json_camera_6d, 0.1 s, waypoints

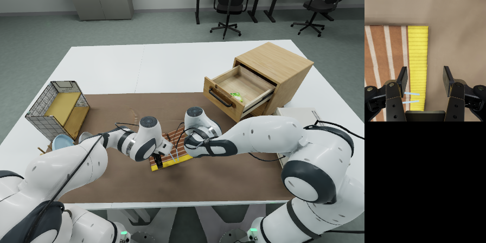R 60 176 1014, 2 65 76, 39 70 -60, 53. L -131 218 971, 1 64 77, 35 72 -60, 56. Camera 956, -2 -64 -77
{"right": {"position": [0.060, 0.176, 1.014], "rotation": [0.920, -0.311, 0.239, 0.392, 0.697, -0.601], "gripper": 0.053}, "left": {"position": [-0.131, 0.218, 0.971], "rotation": [0.937, -0.272, 0.218, 0.349, 0.721, -0.598], "gripper": 0.056}}

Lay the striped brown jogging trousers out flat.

{"right": {"position": [0.057, 0.176, 1.016], "rotation": [0.919, -0.319, 0.232, 0.393, 0.702, -0.593], "gripper": 0.053}, "left": {"position": [-0.125, 0.229, 0.976], "rotation": [0.946, -0.262, 0.190, 0.323, 0.725, -0.608], "gripper": 0.057}}
